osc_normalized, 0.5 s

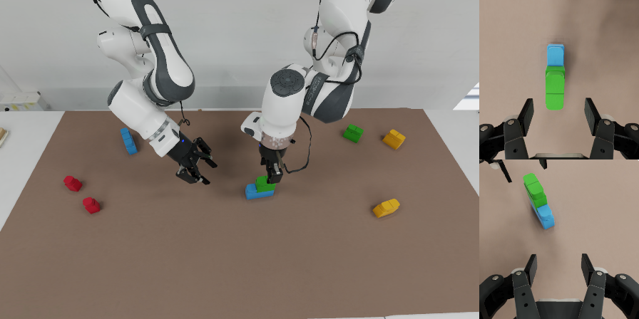R 562 -92 126, 21 63 -75, 95 -32 0, 62. L 559 85 127, -2 0 -100, -98 -18 2, 66. Camera 989 -29 791, -59 4 -81, 3 100 2

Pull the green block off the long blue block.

[-0.002, 0.000, -0.004, 0.001, -0.004, 0.000, -0.41, -0.004, 0.002, -0.005, -0.011, 0.004, -0.001, -0.50]
